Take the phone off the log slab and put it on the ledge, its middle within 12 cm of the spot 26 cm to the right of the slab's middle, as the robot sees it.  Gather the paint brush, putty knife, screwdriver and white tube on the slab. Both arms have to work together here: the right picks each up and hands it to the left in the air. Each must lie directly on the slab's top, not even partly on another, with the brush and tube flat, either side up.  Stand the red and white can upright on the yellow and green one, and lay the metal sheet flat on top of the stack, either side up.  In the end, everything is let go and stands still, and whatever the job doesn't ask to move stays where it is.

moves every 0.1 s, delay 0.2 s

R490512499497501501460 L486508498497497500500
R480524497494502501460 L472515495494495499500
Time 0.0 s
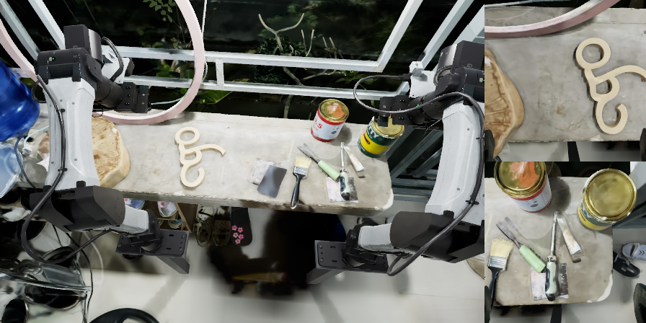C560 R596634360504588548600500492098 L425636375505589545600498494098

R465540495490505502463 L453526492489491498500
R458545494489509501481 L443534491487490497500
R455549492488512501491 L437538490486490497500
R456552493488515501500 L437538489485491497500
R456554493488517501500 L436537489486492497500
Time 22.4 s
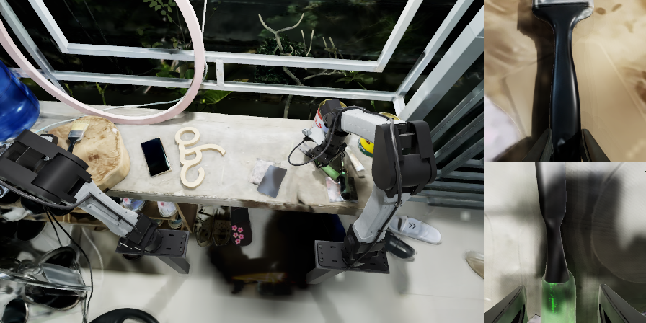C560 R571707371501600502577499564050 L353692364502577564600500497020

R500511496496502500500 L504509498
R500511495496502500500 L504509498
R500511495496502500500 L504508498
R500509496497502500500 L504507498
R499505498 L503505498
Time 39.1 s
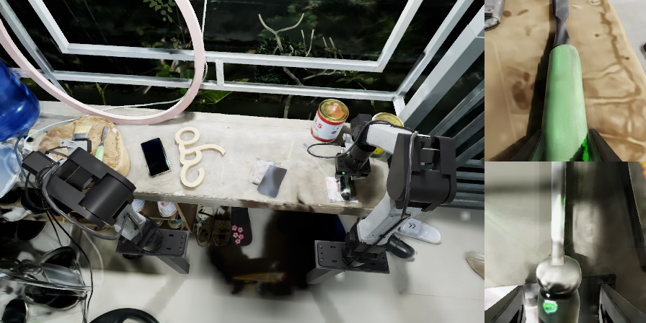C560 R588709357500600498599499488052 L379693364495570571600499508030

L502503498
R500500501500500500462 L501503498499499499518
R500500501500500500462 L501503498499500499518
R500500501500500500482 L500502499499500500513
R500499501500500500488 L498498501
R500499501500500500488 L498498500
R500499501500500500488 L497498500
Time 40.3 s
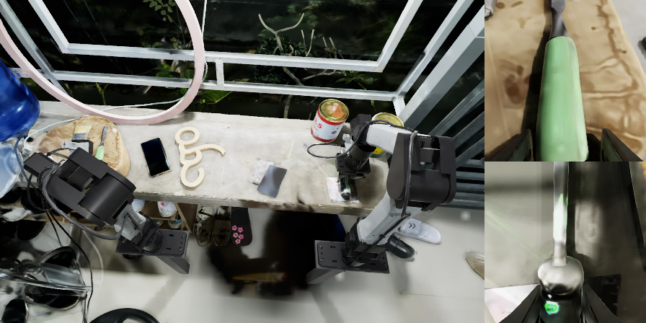C560 R588709357500600498599500488026 L380694363496571570600498508047

L498497501
L498497501
L498498501
L499498501
hold
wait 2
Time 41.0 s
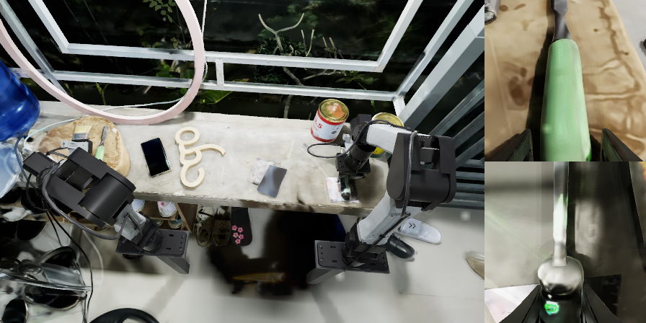C560 R588709357500600497599500488026 L379693363495571570600498508047

R500487500 L500493498
R500475500 L500486497
R496459492503501501490 L499476496
R492446484506503502490 L498467495502500503500
R473444487509505503490 L499452491503500504500
R455450497510507505490 L503442489503500504500
R441458500508509507490 L526444492504505508500
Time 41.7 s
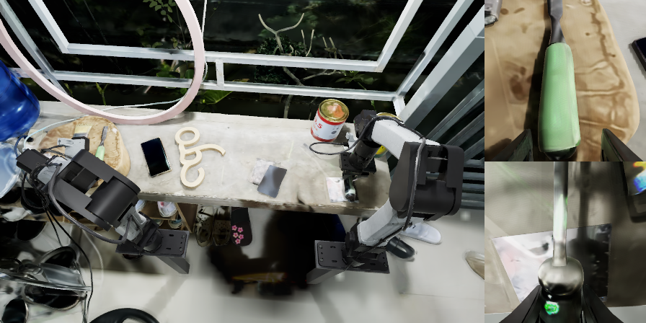C560 R586695351499600494599500487026 L381686360498574568599494509047

R437461498506512508490 L548454495505509510500
R437461498505514508490 L567467495504512510500
R436460499505515508490 L575477495502513508500
R436462500505515508490 L577489492500511506500
R435465502504515508490 L575493491498508504500
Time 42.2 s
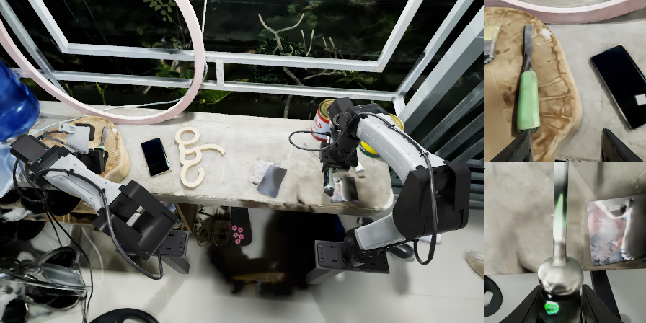C560 R561681350493600499598507484026 L400665358498569572600508496047

R434472505503516508490 L573497490497505503500
R434480508501516508490 L568500489496501503500
R434487513500515508490 L560505488495496503500
R434489518501515508490 L552504490497490504500
R434494524501514508490 L546498496502485506500
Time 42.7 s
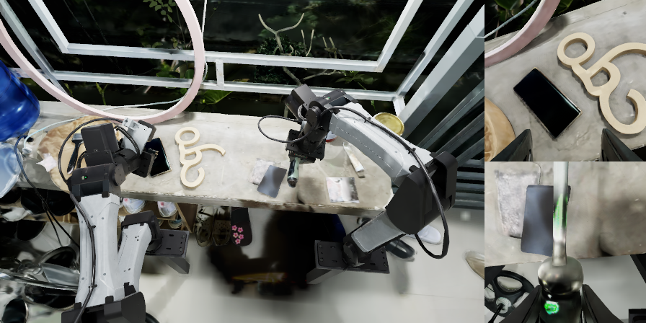C560 R533671354486599505595515474026 L442660353518570569590517460047

R434496526502513508490 L546494504506483506500
R437498527502512508490 L549493508508485505500
R440498525502511508490 L554492507509489503500
R448497521502510507490 L551491505509493501500
R455496518502508507490 L547492504508496500500
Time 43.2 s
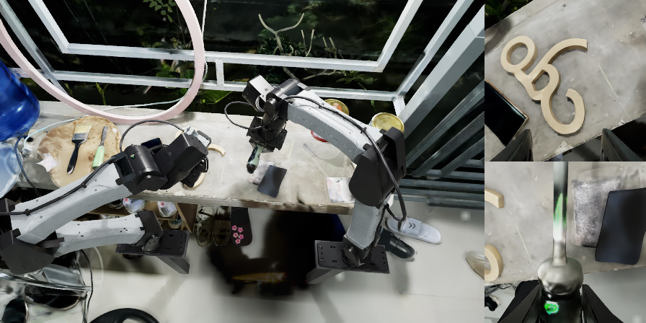C560 R507672365479597509591522464026 L469662349510575565585528455047

R466495513501507506490 L534492504507497498500
R475494509501505505490 L526492504506498498500
R485494504501504503490 L513493503505497498500
R491494500501503502490 L507494503504497498500
R495495498 L502495504504497498500
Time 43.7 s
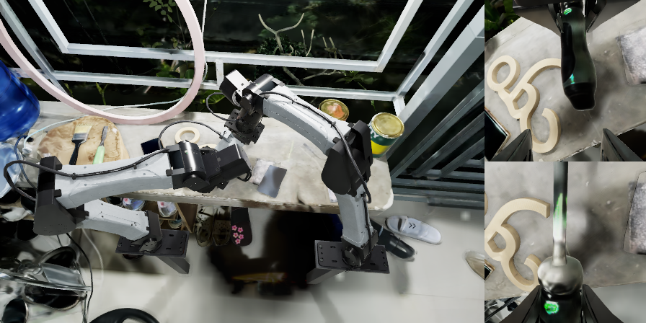C560 R494672372475596512587528458026 L485662349508573567583533455047

R496495498 L501495503504498498500
R497495498 L500496503503498498500
R496495498 L501496503503498498500
R497496498 L500497502503498498500
R498496499 L500498501
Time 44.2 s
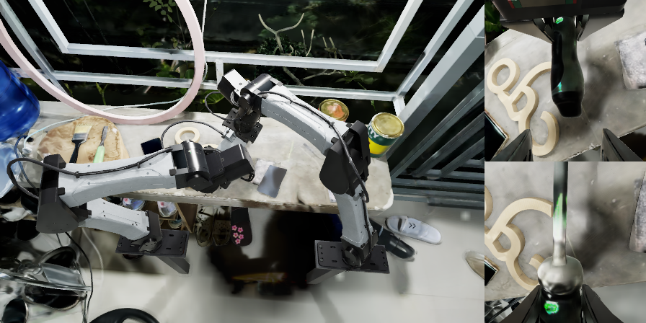C560 R493672371475596512586528457026 L485661349508572569584532456047

R500497500
R501498500
R501498500
R501498500
R501498500
